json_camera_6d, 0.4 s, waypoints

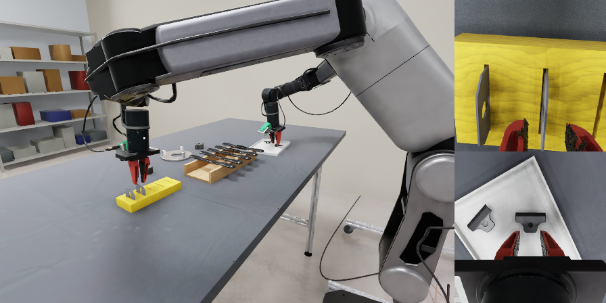R 241 -53 1234, 15 90 40, 57 25 -78, 30. L -245 79 701, -4 96 26, 60 -18 78, 18. Camera 353, 0 -95 -30
{"right": {"position": [0.241, -0.053, 1.234], "rotation": [0.805, -0.347, 0.482, 0.574, 0.249, -0.780], "gripper": 0.030}, "left": {"position": [-0.245, 0.079, 0.701], "rotation": [-0.802, -0.189, 0.567, 0.596, -0.183, 0.782], "gripper": 0.018}}

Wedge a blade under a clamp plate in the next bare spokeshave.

{"right": {"position": [0.245, -0.037, 1.240], "rotation": [0.805, -0.345, 0.482, 0.573, 0.245, -0.782], "gripper": 0.030}, "left": {"position": [-0.246, 0.089, 0.703], "rotation": [-0.800, -0.191, 0.569, 0.598, -0.187, 0.779], "gripper": 0.019}}
